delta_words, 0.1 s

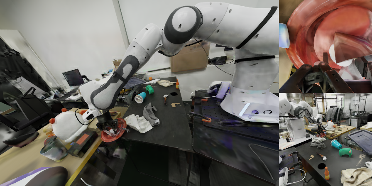R -280 416 330, 1 100 -9, 100 -1 -5, 49. Camera 463, -11 46 88, 97 22 0

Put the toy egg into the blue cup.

R left 8 up 1 away 3 tipleft 1
